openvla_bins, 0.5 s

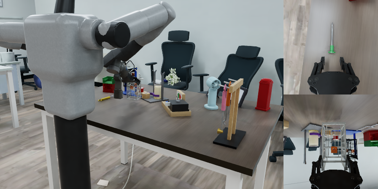R -54 -67 1366, 28 29 91, -94 -9 32, 64. L -427 -35 1518, 25 72 65, 87 12 -47, 44. Camera 417, 0 -97 -26

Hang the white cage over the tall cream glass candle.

126 129 131 131 125 124 79 128 128 128 128 128 128 149
